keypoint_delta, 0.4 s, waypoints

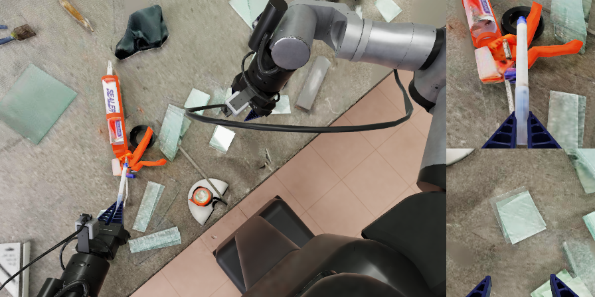R 45 681 200, -34 89 -31, -68 0 73, 49. L -292 717 -52, 11 57 81, 99 -1 -13, 11. Camera 822, 0 99 14, 100 0 0

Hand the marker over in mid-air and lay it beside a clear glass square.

R579508552480510522518511560 L409529458403501502426501483
